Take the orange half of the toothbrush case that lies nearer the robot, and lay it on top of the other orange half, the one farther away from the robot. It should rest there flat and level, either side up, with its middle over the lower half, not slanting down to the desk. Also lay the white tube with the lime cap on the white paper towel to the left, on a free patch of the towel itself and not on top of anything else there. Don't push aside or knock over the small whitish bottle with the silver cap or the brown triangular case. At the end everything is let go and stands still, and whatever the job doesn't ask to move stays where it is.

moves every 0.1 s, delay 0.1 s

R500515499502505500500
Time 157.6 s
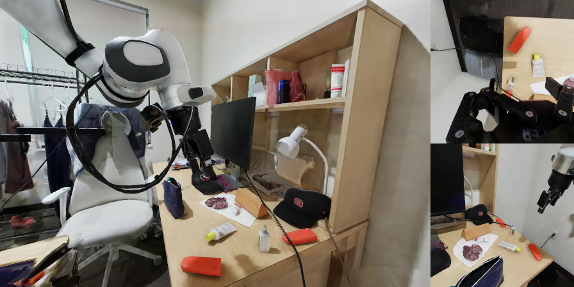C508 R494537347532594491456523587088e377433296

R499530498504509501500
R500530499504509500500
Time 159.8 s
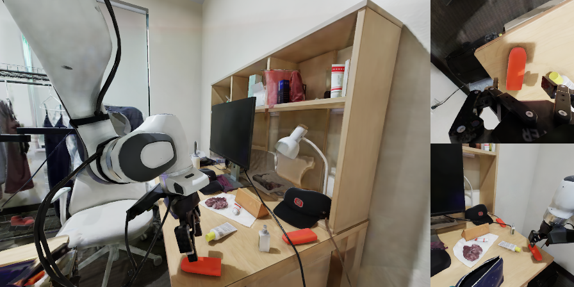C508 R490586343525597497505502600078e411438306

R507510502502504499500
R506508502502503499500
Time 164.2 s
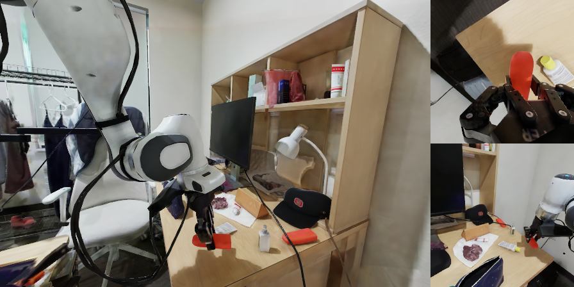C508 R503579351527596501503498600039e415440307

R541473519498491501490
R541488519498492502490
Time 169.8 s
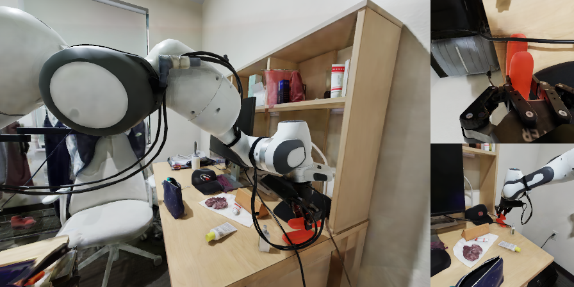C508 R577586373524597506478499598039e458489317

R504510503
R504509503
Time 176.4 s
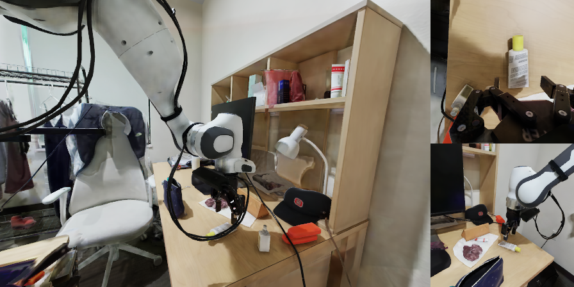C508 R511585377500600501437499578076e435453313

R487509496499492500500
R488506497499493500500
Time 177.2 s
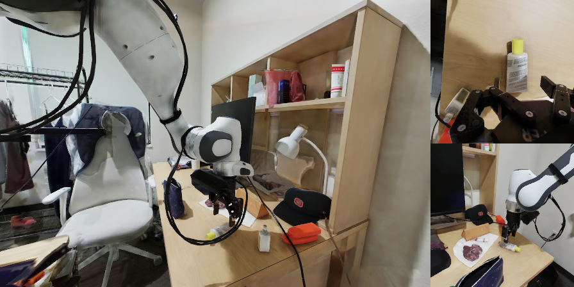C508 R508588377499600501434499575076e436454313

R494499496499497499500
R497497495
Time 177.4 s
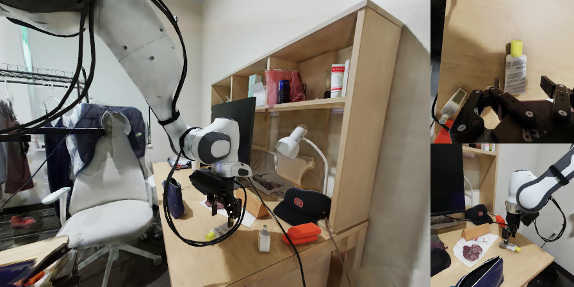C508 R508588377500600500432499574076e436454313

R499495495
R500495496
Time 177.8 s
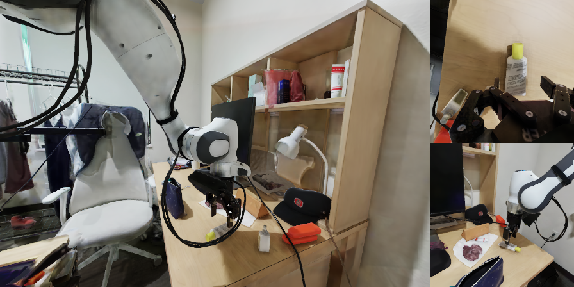C508 R507588376500600500431500573076e435453312

hold
hold
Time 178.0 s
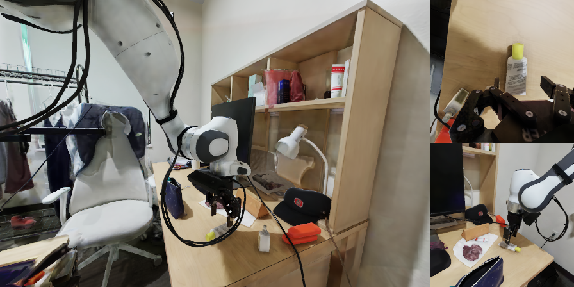C508 R507587375501600500431500573076e434452312

hold
hold
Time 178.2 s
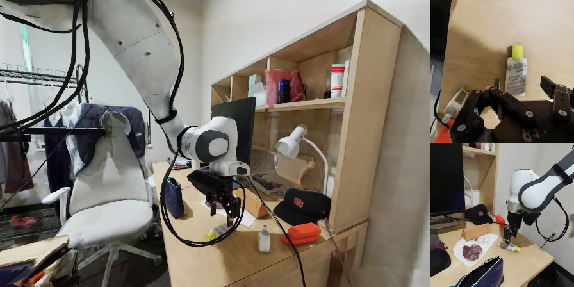C508 R507587375500600500431500573076e434452312

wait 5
R501509501
R501518501
R501526501
R501531501
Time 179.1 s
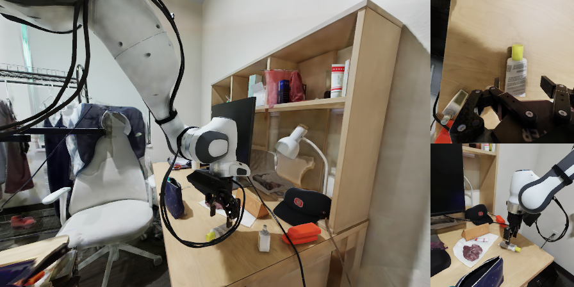C508 R506588375500600500431500573076e435453312

R502529502
R502525503
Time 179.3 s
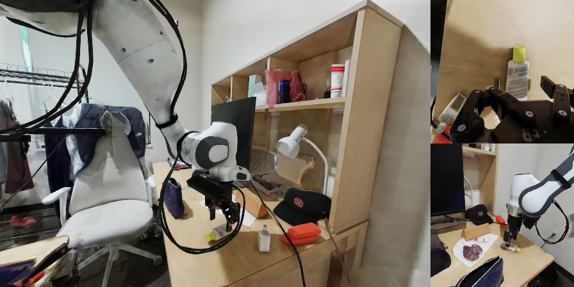C508 R506592375500600500431500572076e437454312

R503518504
R504512504
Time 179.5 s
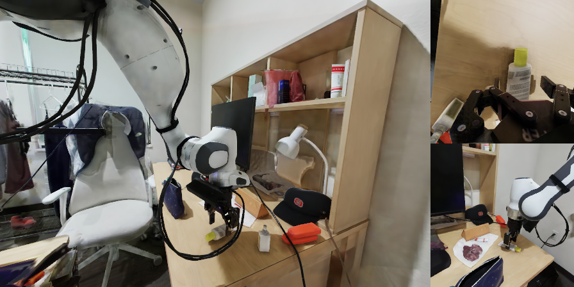C508 R506596375499600500431499572076e438456313

R505507504
R505505504
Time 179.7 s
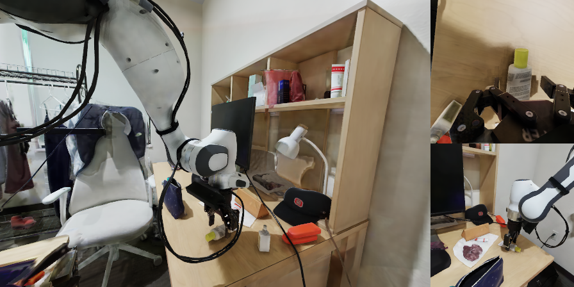C508 R506597375499600501431499572076e439457313

R505504504499502499460
R505505503499502499460
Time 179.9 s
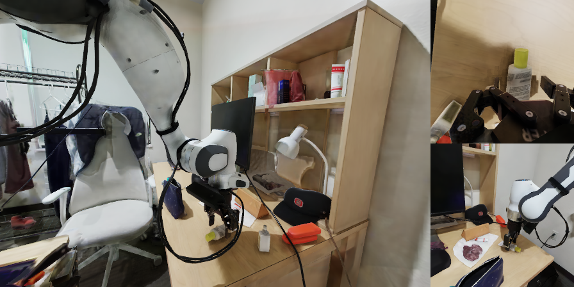C508 R506597375499600501431499572074e439457313

R505505503499502499460
R505504504500501499460
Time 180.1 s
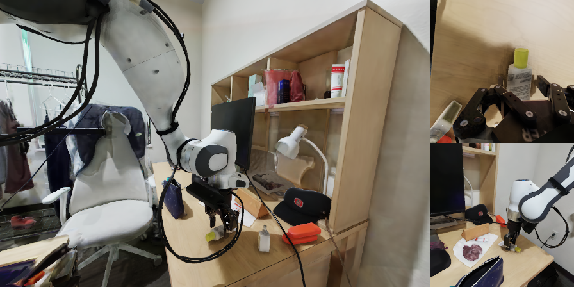C508 R506597375500600500431500573059e439457313

R504504504500501500460
R503503502500501500460
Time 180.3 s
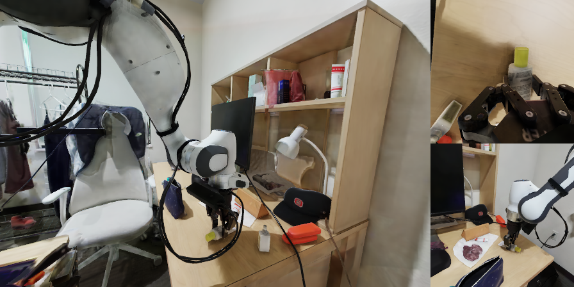C508 R506597375500600500432500573045e439457314

R502503501500500500460
R500502499500500501460
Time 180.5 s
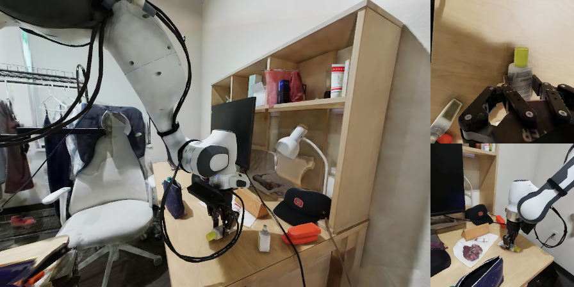C508 R507597376501600500432500573044e439457314

R499502499500500501460
R499502499
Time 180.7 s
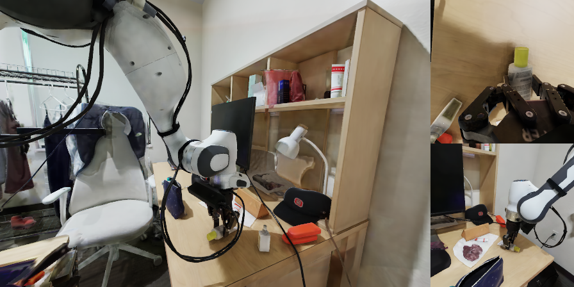C508 R507597376501600500432500573044e439457314

R498502499
R498502499
R498502499
R500493500500508501490
R502484501500515501490
R505477503500522501490
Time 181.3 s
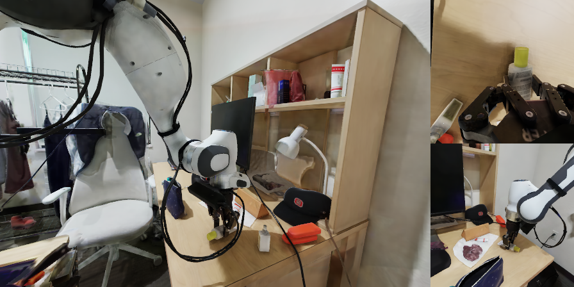C508 R507597376500600500434500575044e439458314

R507469506500525500490
R509465509500526500490
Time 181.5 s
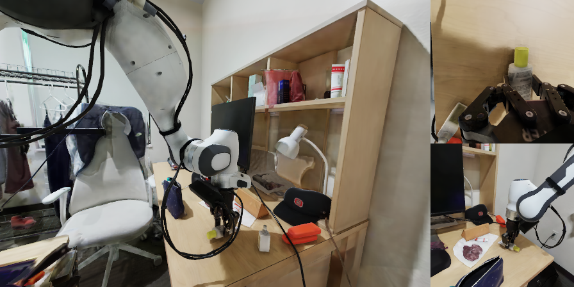C508 R508596376500600500443499582044e439458314

R510463510499527500490
R511464510499527500490
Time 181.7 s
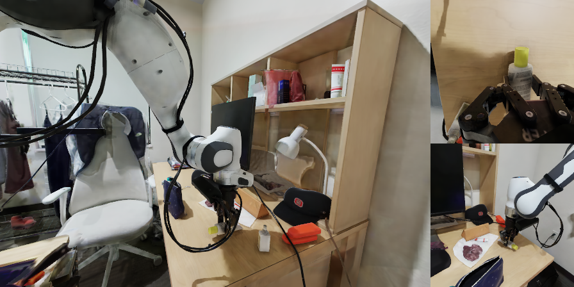C508 R510594377499600501454499589044e439457315

R512466511499527499490
R514470512499527499490
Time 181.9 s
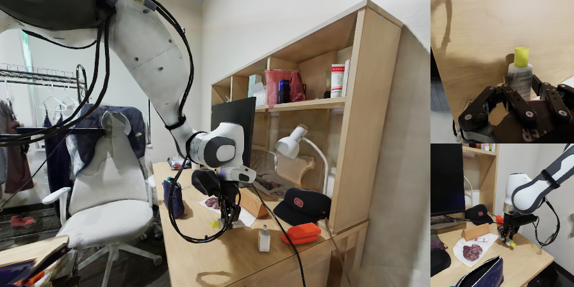C508 R513591379499600500467500594044e438457316

R516474514500527500490
R519478516500527500490
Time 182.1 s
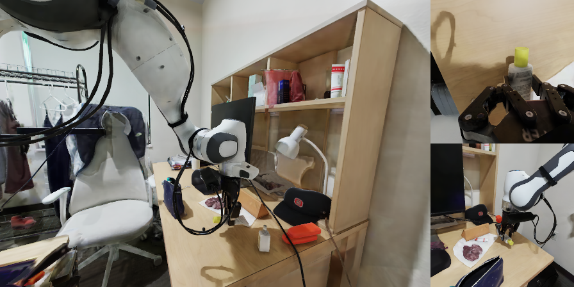C508 R515588380500600500480500598044e438457318

R522483519500527500490
R524488521501527500490
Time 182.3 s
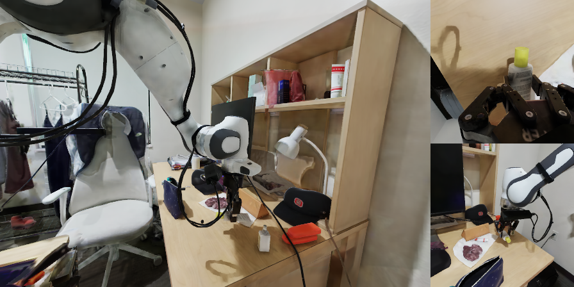C508 R518586382500600499493501600044e438458319

R524491523501527501490
R524495522501528501490
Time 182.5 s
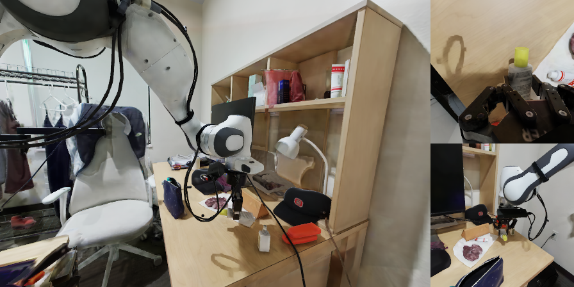C508 R521585384501600499506501600044e439460321

R522496521501526501490
R517496517501520501490
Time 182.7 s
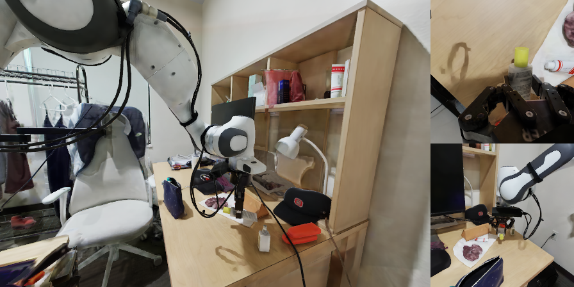C508 R525586386501600499520501598044e441463323

R512498515501512501490
R509498512501507501490
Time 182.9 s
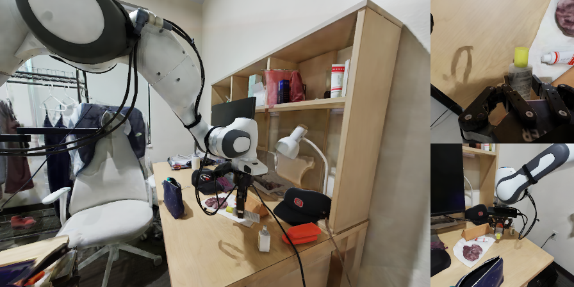C508 R527587388501600499529501596044e442466325

R507497511501504501490
R507497510501503501490
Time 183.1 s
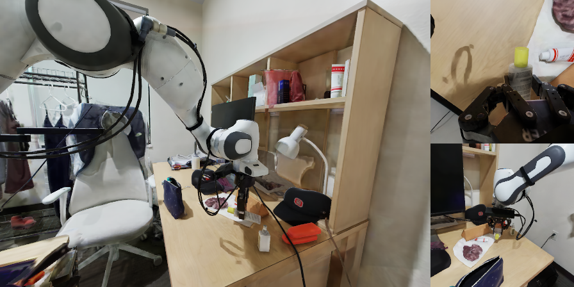C508 R529589389500600499532501595044e444468326

R506496509
R506495509
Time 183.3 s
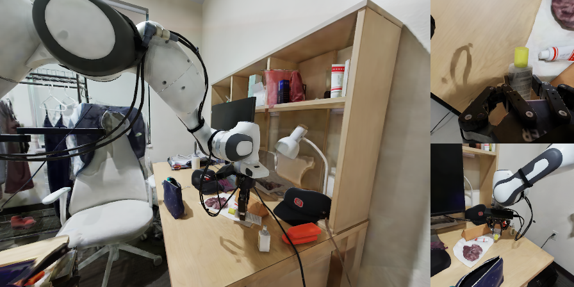C508 R529591390500600499532501595044e445469327

R505495509
R504493508
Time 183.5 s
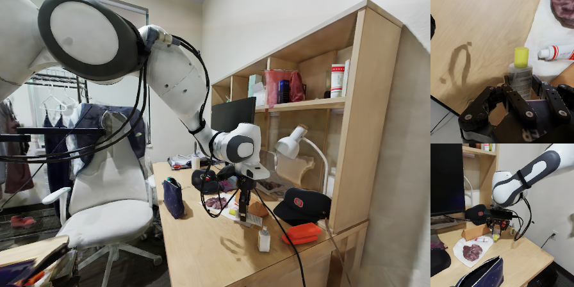C508 R530592390500600499533501594044e445471327

R502491507
R501489506
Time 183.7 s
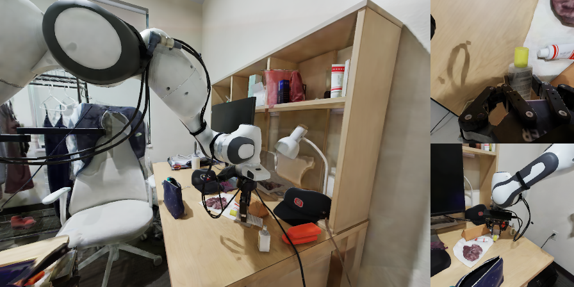C508 R531593391500600499533501594044e446472328

R500487505
R500486505
